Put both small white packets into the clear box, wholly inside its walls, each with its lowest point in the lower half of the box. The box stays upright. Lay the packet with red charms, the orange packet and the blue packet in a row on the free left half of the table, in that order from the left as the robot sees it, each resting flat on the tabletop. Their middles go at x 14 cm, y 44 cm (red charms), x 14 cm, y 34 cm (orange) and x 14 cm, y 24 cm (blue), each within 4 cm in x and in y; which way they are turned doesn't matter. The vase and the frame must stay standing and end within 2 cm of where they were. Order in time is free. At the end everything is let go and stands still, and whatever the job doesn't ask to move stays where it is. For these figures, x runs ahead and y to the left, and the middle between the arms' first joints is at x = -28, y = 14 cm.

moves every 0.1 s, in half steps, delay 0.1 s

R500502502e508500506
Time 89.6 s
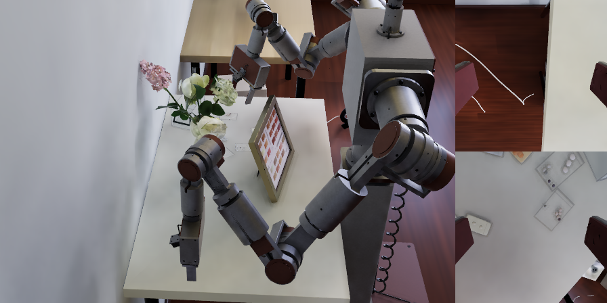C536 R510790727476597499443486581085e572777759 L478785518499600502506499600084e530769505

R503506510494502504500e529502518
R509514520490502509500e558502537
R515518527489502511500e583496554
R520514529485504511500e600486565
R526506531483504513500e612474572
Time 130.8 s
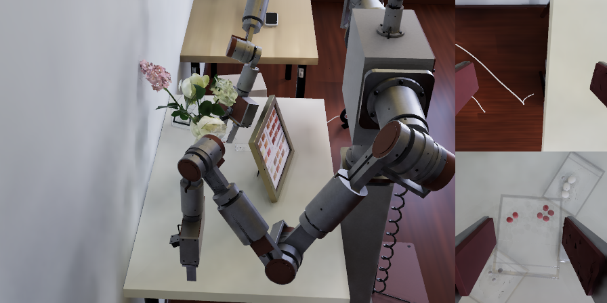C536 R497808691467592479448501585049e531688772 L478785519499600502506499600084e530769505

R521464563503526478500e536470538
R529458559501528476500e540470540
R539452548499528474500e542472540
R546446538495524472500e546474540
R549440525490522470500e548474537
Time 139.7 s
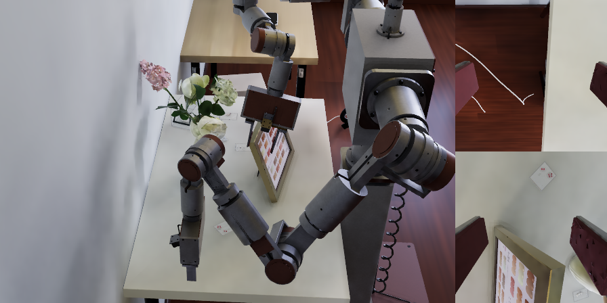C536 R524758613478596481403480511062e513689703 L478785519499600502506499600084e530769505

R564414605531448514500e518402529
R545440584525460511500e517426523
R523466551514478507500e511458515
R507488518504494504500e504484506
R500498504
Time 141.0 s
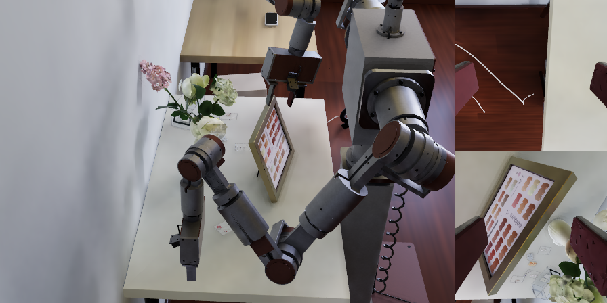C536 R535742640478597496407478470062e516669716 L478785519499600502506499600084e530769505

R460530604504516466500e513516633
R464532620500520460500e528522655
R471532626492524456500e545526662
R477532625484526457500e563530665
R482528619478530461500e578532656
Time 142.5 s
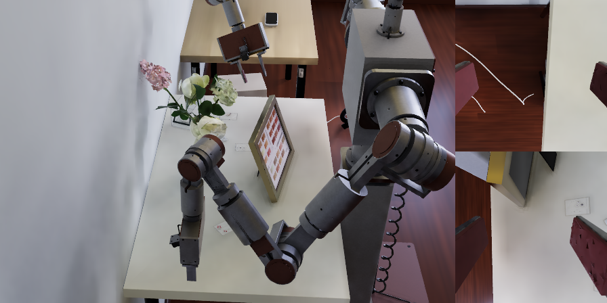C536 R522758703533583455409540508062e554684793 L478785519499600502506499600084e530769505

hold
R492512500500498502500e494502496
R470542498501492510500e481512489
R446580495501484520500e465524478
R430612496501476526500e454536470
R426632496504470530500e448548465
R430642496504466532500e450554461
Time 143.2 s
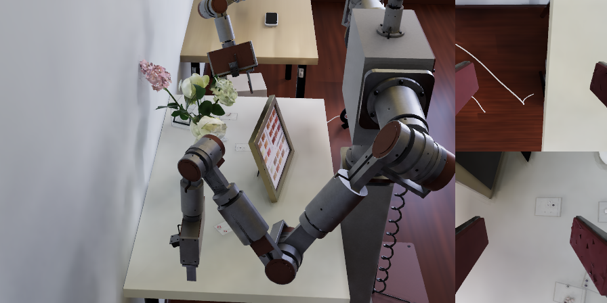C536 R509777702525588460403524493062e547690788 L478785519499600502506499600084e530769505

R438640497506464530500e454556460
R450624497505466526500e462552462
R464596496505472522500e472542469
R482558497503484512500e485526483
R496522498500494504500e494512492
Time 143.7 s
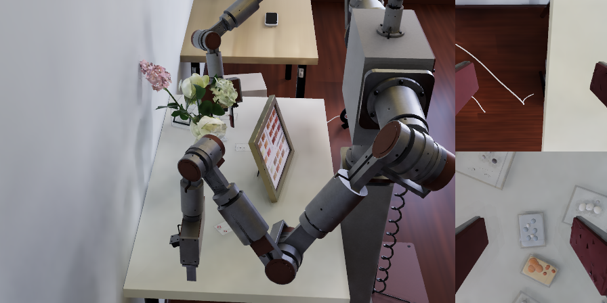C536 R495809702512594469406501465062e537702779 L478785519499600502506499600084e531769505

hold
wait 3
L500502504e500500502
L501508516500496500500e500502506
L500516534498490498500e503506514
L503524550498486498500e503508522
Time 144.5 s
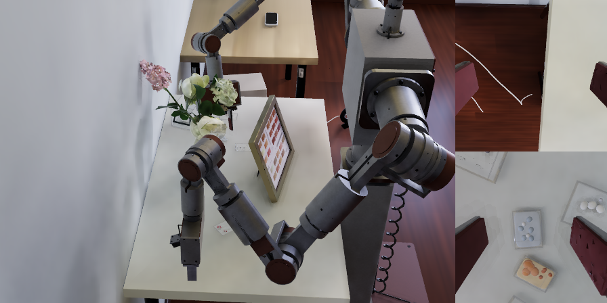C536 R494810702511595470407500464062e536703779 L478786521499600501503499600084e531770506

L505530562498484498500e507512526
L508534574498482498500e508512530
L513538585498480498500e510512536
L519542593498480498500e512514539
L523542599498478498500e512514541
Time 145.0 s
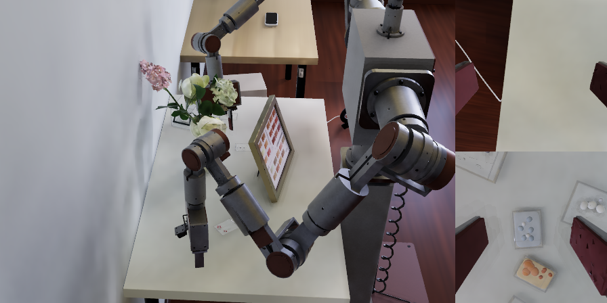C536 R494810702511595470407500464062e536703779 L480795540500600499484501599084e533773513

L528540603500478500500e514514543
L534538602500478502500e516514543
L537536602500476500500e516512541
L539532598500478500500e514508541
L539528590500480502500e516508539
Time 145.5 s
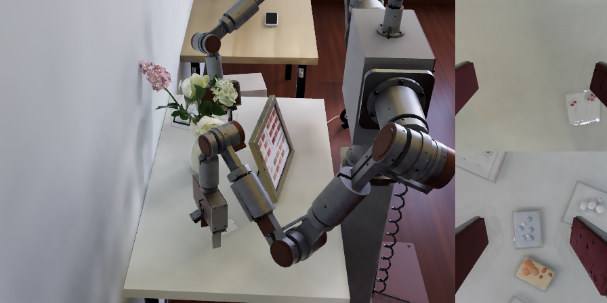C536 R494810702511595470407500464062e536703779 L488805567501600498461502592084e536776524

L538524582502482502500e516508533
L538520572502486502500e514506529
L531516556502488502500e511506523
L522510541502492502500e509504518
L513506523e505502512
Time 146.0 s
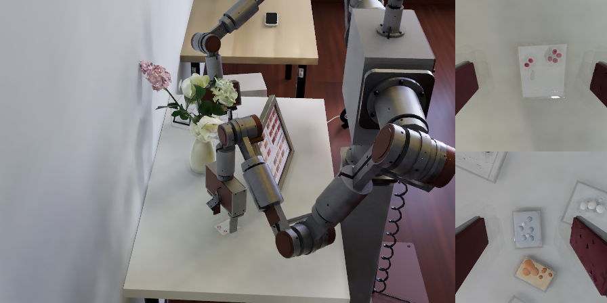C536 R494810702511595470407500464062e536703779 L497811586499600499448500585084e540778532

L506502508e502500504
hold
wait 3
L498512502500498500495
L498522502500498500495
L498522502500500500491
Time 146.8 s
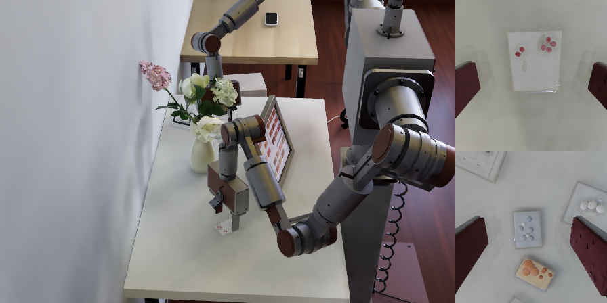C536 R494810702511595470407500464062e536703779 L498812589499600500446499584081e540778533

L498520500500502500491e491498482
L498518500500500500491e489496481
L498512500500500500491
L498508500500500500494
L500508500
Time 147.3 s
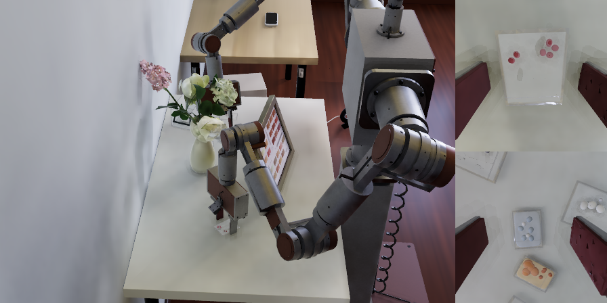C536 R494810702511595470407500464062e536703779 L498817589499600500446499584065e540778531

L500506500500500500495
hold
L500502500500500500495
L500504500
L500504500500500500495e492496492
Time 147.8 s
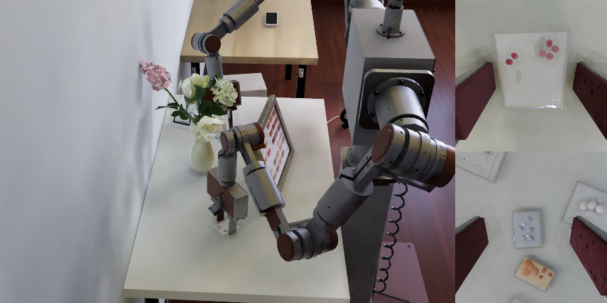C536 R494810702511595470407500464062e536703779 L498818589499600500446499584057e540778530

Le492496492
L500500498500502500491
L500500500500500500491
L498500500500500500491
L500500500500500500495
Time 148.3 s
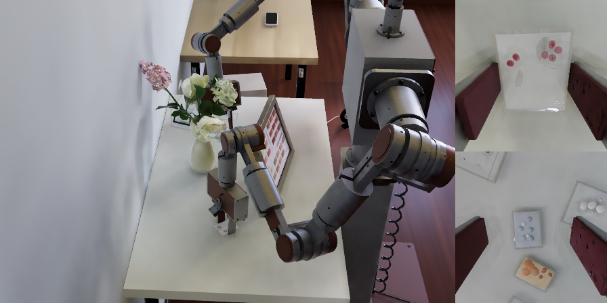C536 R494810702511595470407500464062e536703779 L498819589499600500446500584049e540778529

L500500500500500500495
L500500500500502500495
L500500500500500500506
L500488500
L500476500
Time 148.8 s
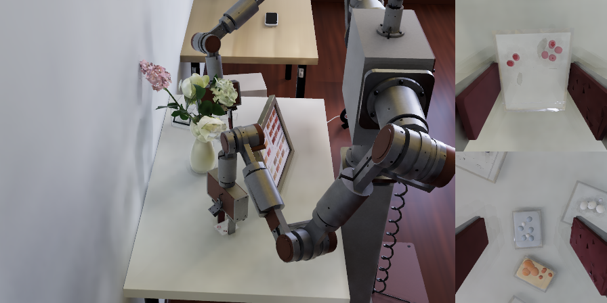C536 R494810702511595470407500464062e536703779 L498819589499600500447500584049e539778529

L500474500
L500472500
L500482500
L500494502
hold
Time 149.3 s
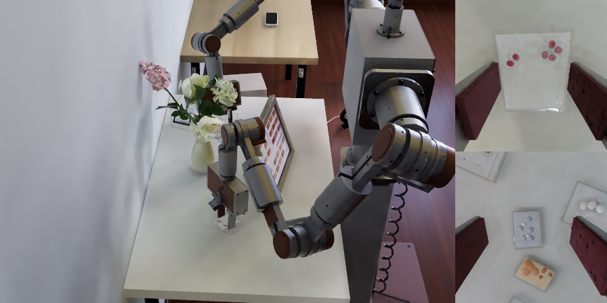C536 R494810702511595470407500464062e536703779 L498813589498600499447500585049e538777529

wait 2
L491506450500490498500e506510468
L477512339500464498500e527526396
L475506259498448500500e544532345
L485498297496460502500e539518374
L495496412498484502500e519506447
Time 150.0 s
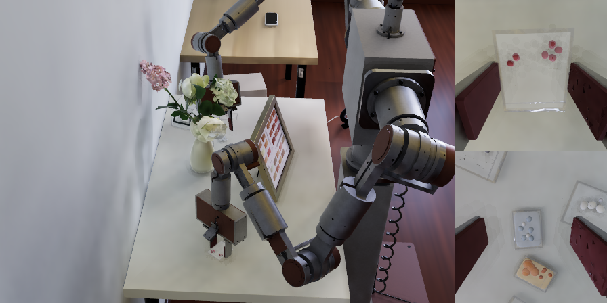C536 R494810702511595470407500464062e536703779 L493814555499600499427500568049e543781511

L501500484
hold
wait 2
L500510500
L500518500
L500518500
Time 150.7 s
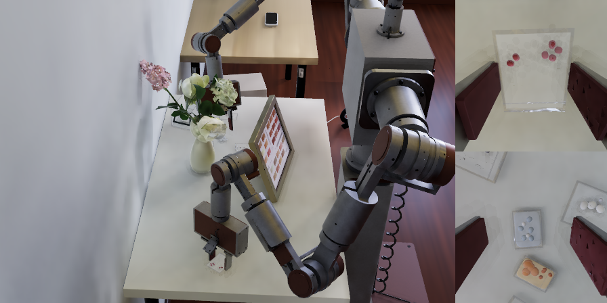C536 R494810702511595470407500464062e536703779 L493814548498600499424500565049e546782504

L500516500
L500510500
L500506500
L500506500
L500506500500500500514
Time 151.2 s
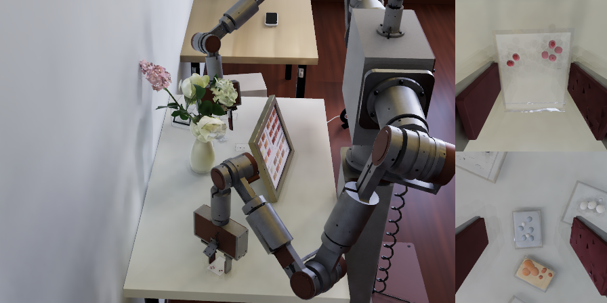C536 R494810702511595470407500464062e536703779 L493817548498600499424500565049e547783504

L500504500500500500512
hold
hold
L500488500
L500476500
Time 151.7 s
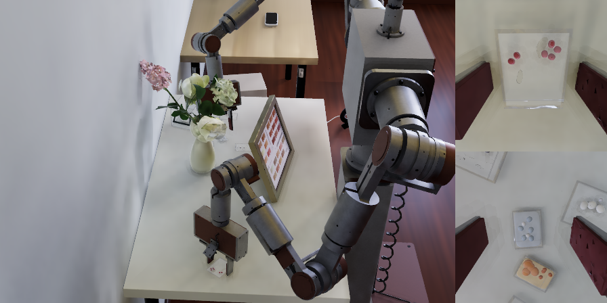C536 R494810702511595470407500464062e536703779 L493818548498600499424500565061e547783504

L500474500
L500472502e493498518
L500482502e497500516
L500494502
hold
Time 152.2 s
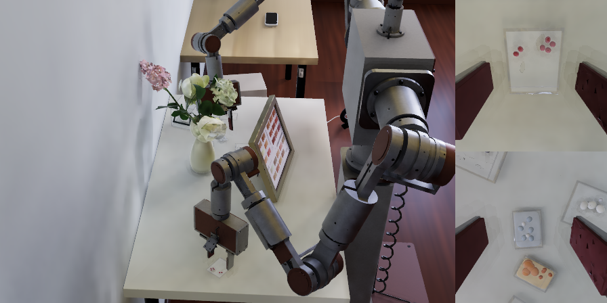C536 R494810702511595470407500464062e536703779 L494813549499600498424500565061e545781505

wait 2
L495494482e495494484
L485476443498498500500e483478445
L478454397498496500500e471458401
L475430369498496502500e469438373
L481418369496496502500e475428373
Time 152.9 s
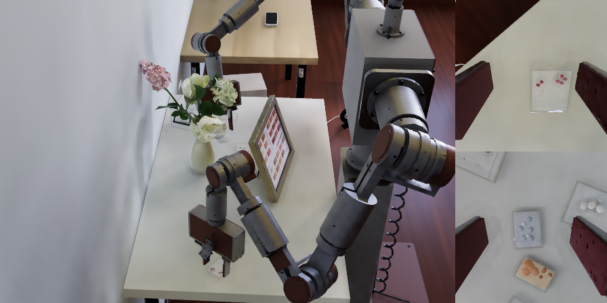C536 R494810702511595470407500464062e536703779 L490805533498600498423500564061e542776493

L490424388496496502500e482430393
L494446428e492452430
L497478472e499482474
L500496496
hold
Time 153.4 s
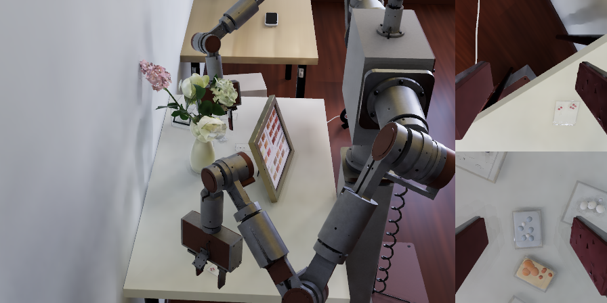C536 R494810702511595470407500464062e536703779 L488791513497600496421500562061e538764473

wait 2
R502510498500498500495
R504520498500496500495
R504522496500498500491
R504520496500498500491
R504518498500498500491
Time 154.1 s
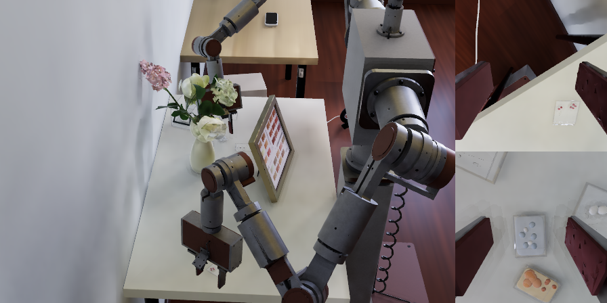C536 R495814701512595470408500462053e536705778 L488791513497600496421500562061e538764473

R502512500500500498492
R500508500
R500508500
R502506500500500500495
R500504500
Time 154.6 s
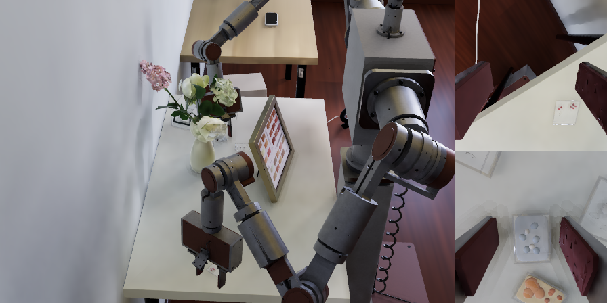C536 R496817702513595470408500462044e535707777 L488791513497600496421500562061e538764473

R500504500500498500495
hold
R500502500500500500494
R500502500500500500495
R500502500500500500491
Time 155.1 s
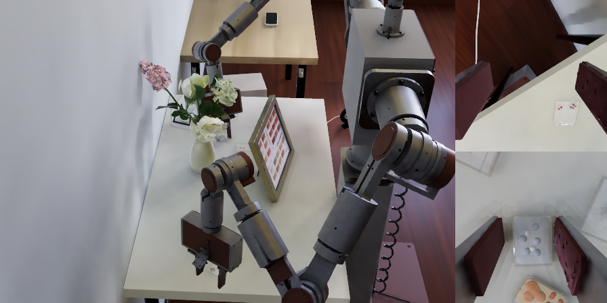C536 R496818701513595470408500461036e535708777 L488791513497600496421500562061e538764473

R500500500500500500491
R500500500500500500491
R500500500500500502491
R500500500500500500495
R498500500500500500495
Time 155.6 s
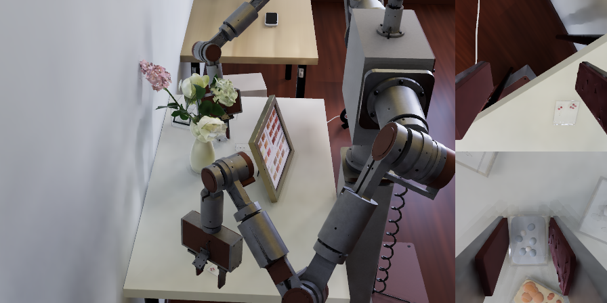C536 R496818701513595470408500461029e535708777 L488791513497600496421500562061e538764473

R500500500500500500495
R500500500500500500506
R500488502
R498476502
R496474504
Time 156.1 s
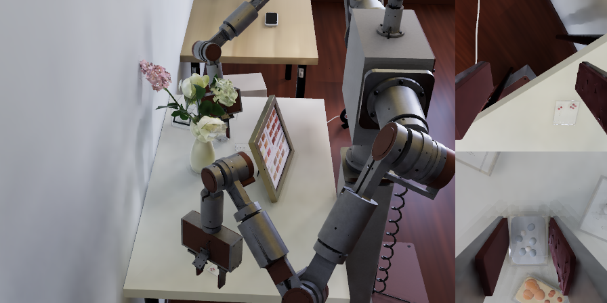C536 R495817702513595470408500461029e535707777 L488791513497600496421500562061e538764473

R498474504
R498482502
R498492502
hold
hold
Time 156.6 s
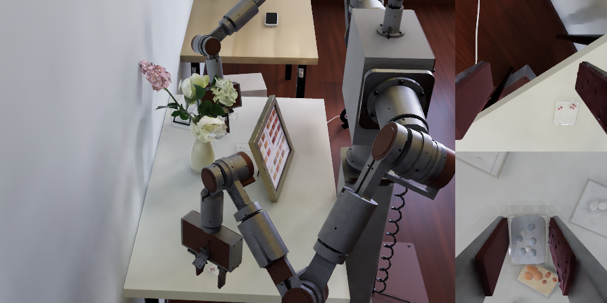C536 R495813703513595471408500461029e536704779 L488791513497600496421500562061e538764473

hold
R502486500500504498500e504494506
R510450499496516494500e519478521
R520402497489528491500e538460542
R532364498487538487500e557450555
R546344500485540483500e571446560
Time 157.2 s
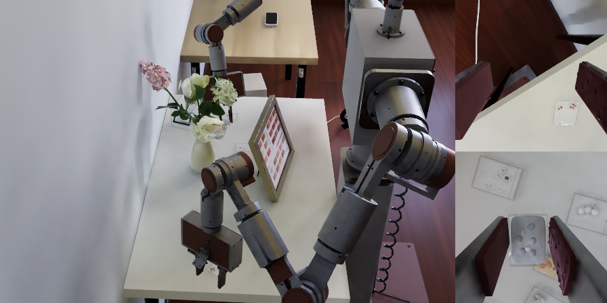C536 R499797702513592464403505477029e542699784 L488791513497600496421500562061e538764473

R558338501483538483500e581448560
R566346502485536483500e585456556
R566368504489528485500e576466544
R558402503493520488500e562478533
R536442502496510494500e539488518
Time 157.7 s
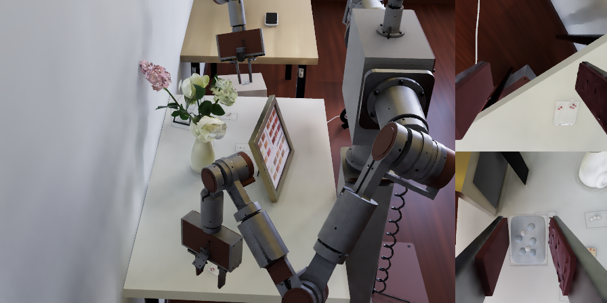C536 R516759701513584448402520507029e561687798 L488791513497600496421500562061e538764473

R512478501e516494507
R502496502
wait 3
R500502494e494500496
R501502480506496500500e471498486
R504504464514490499500e442494467
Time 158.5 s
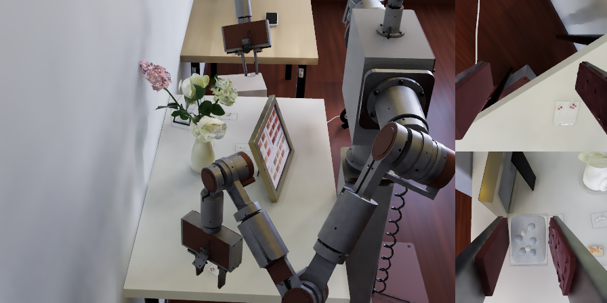C536 R519753700514584447403522510029e563686798 L488791513497600496421500562061e538764473

R505504446520486499500e417490448
R506506430524484501500e400490427
R509506413526482505500e391490408
R513504401527480511500e386492388
R516502391527480515500e389494368
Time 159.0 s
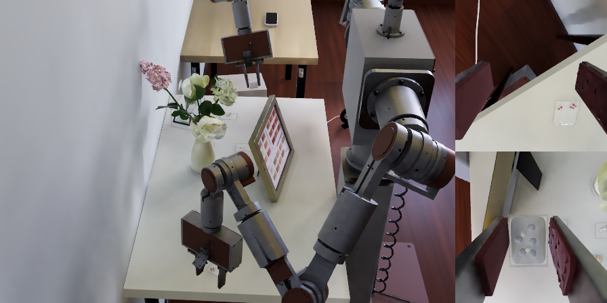C536 R520754682518593468402519502029e540683780 L488791513497600496421500562061e538764473

R520498383525484517500e398496351
R527492374519484521500e411498340
R535490370513486523500e429500334
R545488369507490524500e447502333
R552482377503492524500e465506340
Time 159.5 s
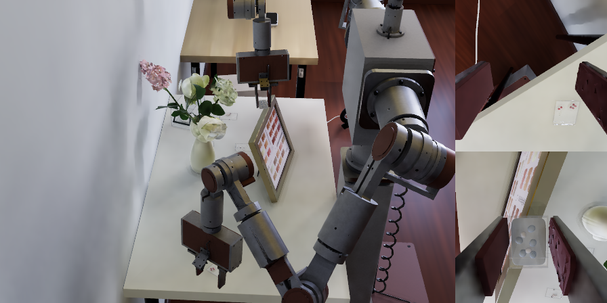C536 R527753650502599487400502493029e517682740 L488791513497600496421500562061e538764473

R556480385499492520500e480506349
R559482397495494516500e493506368
R554482419495496514500e502504394
R541486442495496510500e506504422
R524492467496498504500e504504458
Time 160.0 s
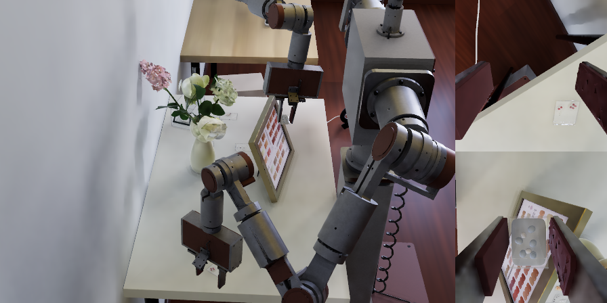C536 R541748624486598485402485489029e513684706 L488791513497600496421500562061e538764473

R509498487e501502482
hold
hold
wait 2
R496506492498506500500e500504496
R480522469494520494500e499520490
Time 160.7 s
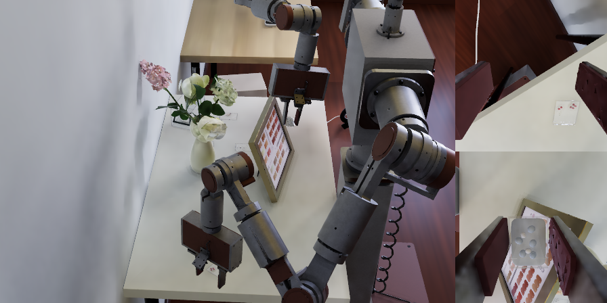C536 R543747621485598484402483490029e513685701 L488791513497600496421500562061e538764473

R461546444491540488500e499540482
R442572429489556487500e499558474
R424598422487566487500e502570470
R410620427487574489500e506578468
R401638437490578493500e510582465
